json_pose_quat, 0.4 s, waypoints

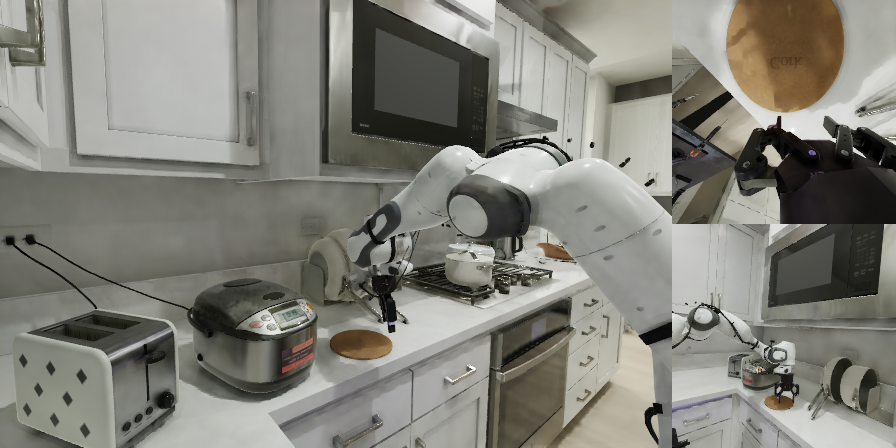R 660 -131 46, -6 -11 -99, 82 -57 1, 75. Camera 1 592 440, 79 -61 -9, -62 -79 1
{"arm": {"position": [0.660, -0.131, 0.046], "rotation": [0.034, 0.886, 0.460, -0.052], "gripper": 0.075}}

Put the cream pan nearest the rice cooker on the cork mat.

{"arm": {"position": [0.711, -0.155, 0.081], "rotation": [-0.009, 0.934, 0.321, 0.157], "gripper": 0.033}}
